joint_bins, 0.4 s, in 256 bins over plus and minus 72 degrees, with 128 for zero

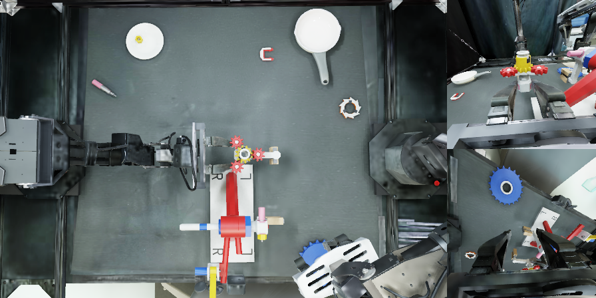R joints 35 -7 19 0 68 -79, -201 -182 172, -9 12 -99, -41 90 15, 57. L joints 1 26 44 0 -72 0, 7 -35 104, 0 -100 1, -100 0 0, 28. Camera -21 -3 832, 6 1 -100, 0 -100 -1

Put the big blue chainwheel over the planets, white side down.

138 133 132 128 123 125 239 128 128 128 128 128 128 0
